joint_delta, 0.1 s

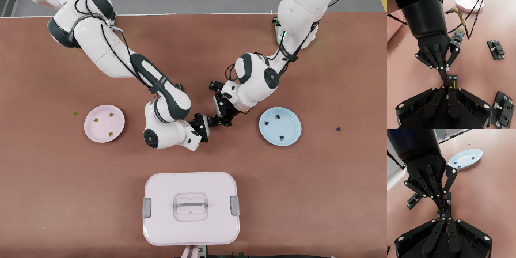R joints 28 61 16 -72 42 126 -88, 479 75 22, -41 61 -68, 91 24 -34, 0. L joints -21 31 -22 -124 -49 169 83, 457 100 41, 5 -47 -88, -96 -26 8, 3. Camera 869 28 1034, -35 -3 -94, -1 100 -2

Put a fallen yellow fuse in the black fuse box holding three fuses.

R484451504449505491496499 L496495507500506490491513
